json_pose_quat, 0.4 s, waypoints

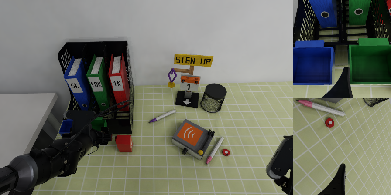R 198 -301 165, 66 -5 -75, 63 -50 59, 83. L 318 227 98, 71 6 -71, 0 -100 -8, 66. Camera 23 24 591, 67 4 -74, 0 -100 -5
{"right": {"position": [0.198, -0.301, 0.165], "rotation": [0.198, 0.815, 0.460, 0.292], "gripper": 0.083}, "left": {"position": [0.318, 0.227, 0.098], "rotation": [0.035, -0.924, 0.013, -0.381], "gripper": 0.066}}

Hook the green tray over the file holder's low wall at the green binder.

{"right": {"gripper": 0.082}, "left": {"position": [0.318, 0.227, 0.095], "rotation": [0.034, -0.923, 0.012, -0.383], "gripper": 0.055}}
